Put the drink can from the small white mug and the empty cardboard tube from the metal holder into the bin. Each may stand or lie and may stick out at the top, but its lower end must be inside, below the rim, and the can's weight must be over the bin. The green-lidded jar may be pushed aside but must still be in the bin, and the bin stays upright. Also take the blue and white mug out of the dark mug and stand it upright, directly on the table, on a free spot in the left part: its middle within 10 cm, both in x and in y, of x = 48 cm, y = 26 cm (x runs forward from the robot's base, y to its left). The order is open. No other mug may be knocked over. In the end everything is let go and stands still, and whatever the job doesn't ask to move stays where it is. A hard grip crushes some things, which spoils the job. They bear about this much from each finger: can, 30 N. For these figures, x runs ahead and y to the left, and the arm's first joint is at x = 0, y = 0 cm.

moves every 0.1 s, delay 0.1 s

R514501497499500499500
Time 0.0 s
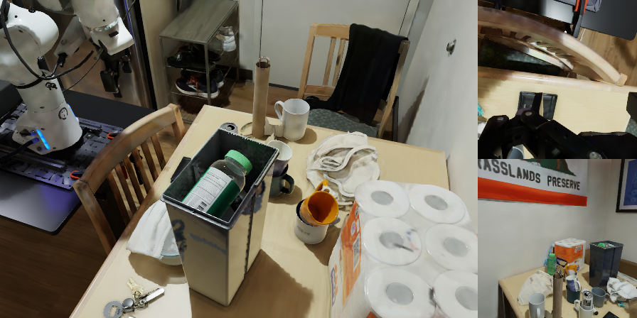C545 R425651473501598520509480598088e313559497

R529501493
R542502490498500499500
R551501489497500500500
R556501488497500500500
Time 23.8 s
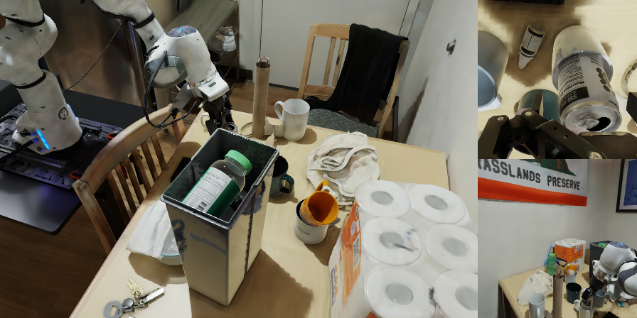C545 R496696473533594492522500598088e394559485

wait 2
R499500500500501500470
R499500500500501500470
R499500500500501500471
R499500500500500500481
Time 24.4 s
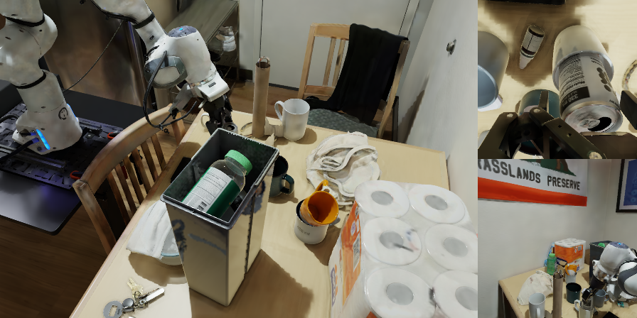C545 R496696473533594492523500597068e394559485

R499500500500500500490
hold
hold
hold
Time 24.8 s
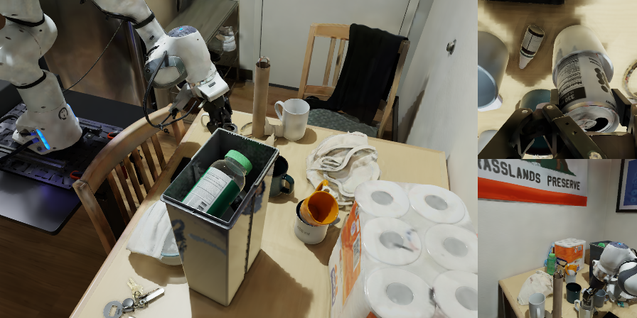C545 R496696473533594492523500597058e393558485

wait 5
R499492500
R499484500
R499469500
R499456500
R497437500
R495424499
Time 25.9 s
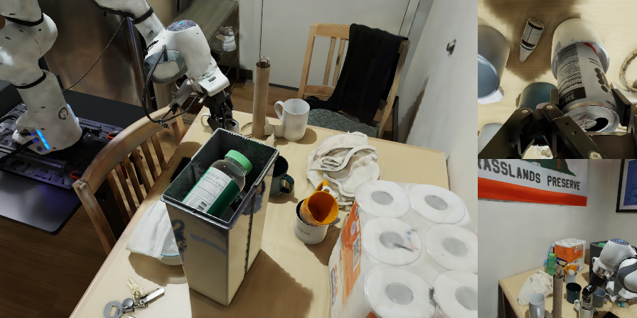C545 R498688474534594492524500597058e388556486

R494416497
R493413496
R492416488501500501500
R492420481
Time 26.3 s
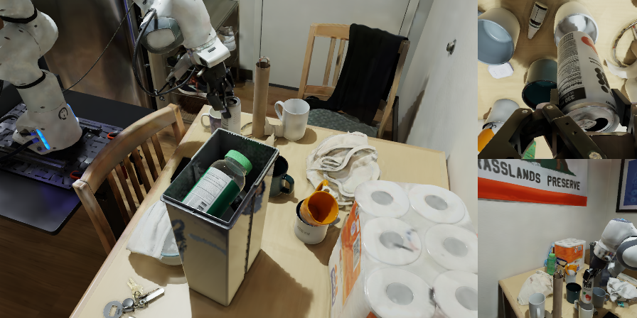C545 R498664472535593491525501597058e374551488

R492424474501501502500
R493427470501501502500
R495428468501501502500
R496428469502501502500
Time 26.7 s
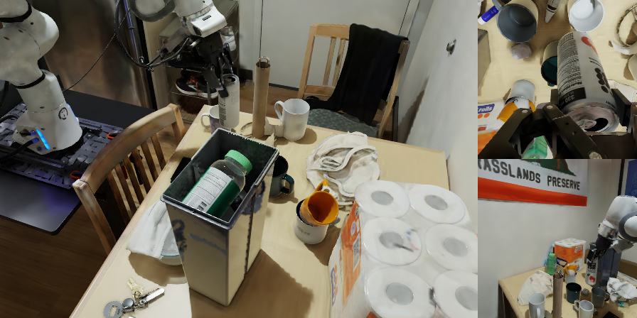C545 R497645464534593488528502596058e364548490

R497428470502501502500
R498428471503501501500
R499428472503501501500
R499429472503500501500
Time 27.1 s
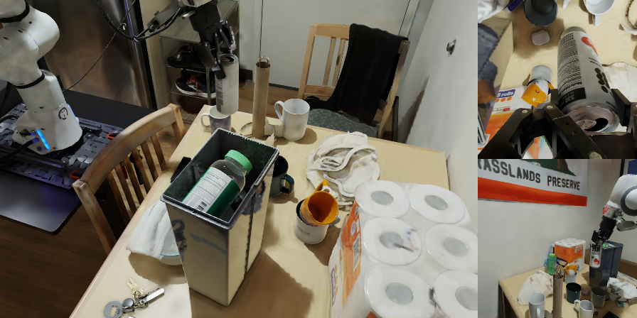C545 R496624452534593486533502594058e359548490

R500436470503500502500
R500444470503500502500
R502456468503500502500
R505467467503500501500
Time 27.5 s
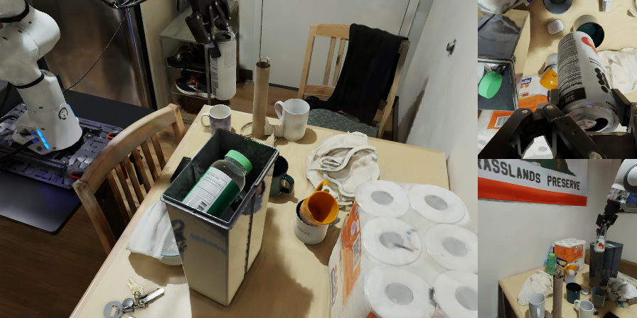C545 R494603440533593484538503592058e359548489

R507478464504500501500
R508484462504501502500
R508490459504501502500
R509494459503501501500
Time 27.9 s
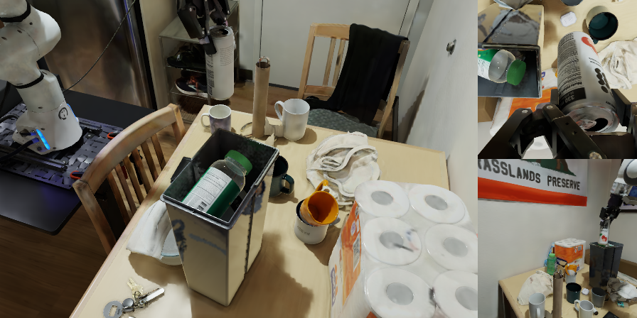C545 R494598427532593482543502590058e362548486

R509498459503500501500
R508500459503500501500
R508501459504500501500
R507501458504501501500
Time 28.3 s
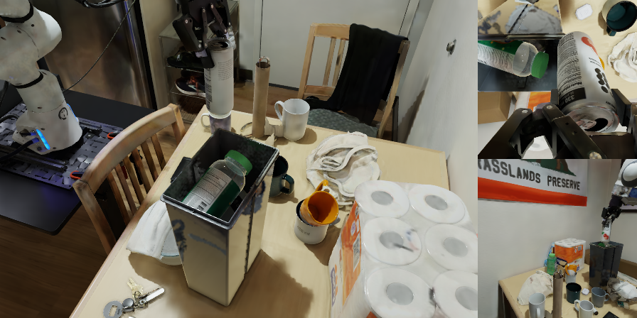C545 R494598415531593481548503588058e367549483

R508501458504501500500
R508501458503501500500
R509501458503500500500
R509501458503500500500
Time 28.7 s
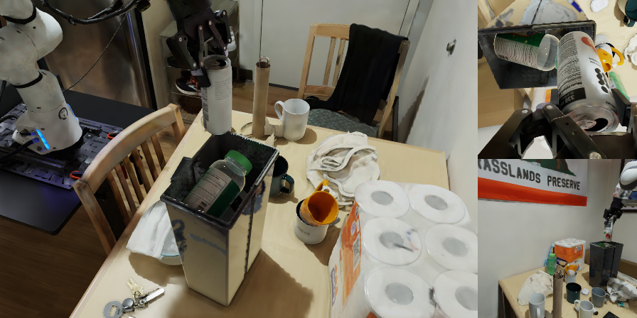C545 R493599400529593479553503585058e373551479

R509501457504500500500
R509501457504501500500
R510501456503501500500
R510502456503500500500
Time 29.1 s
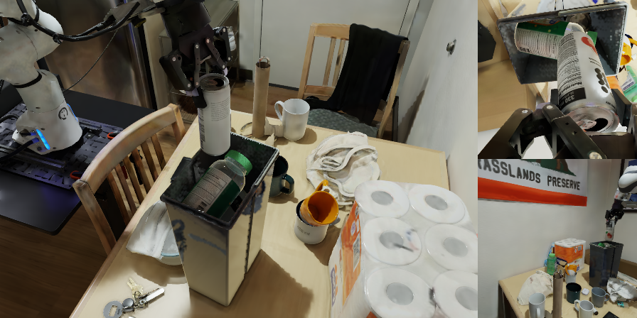C545 R493600386528593478558502582058e380554474

R511501470503498500500
R511500473503498500500
R511499475503498499500
R510499476503498499500
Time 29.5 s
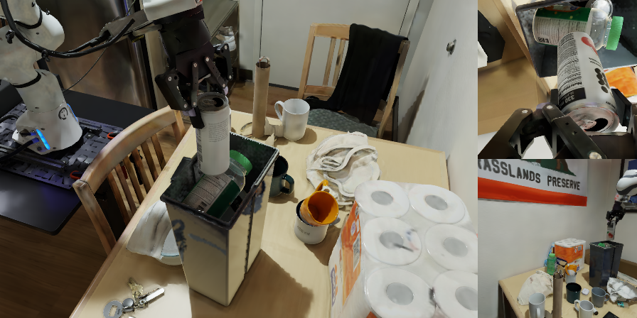C545 R493601375526594476561503579058e385558469

R509499483503497499500
R508500485503497499500
R509499488503497499500
R508499489504497499500
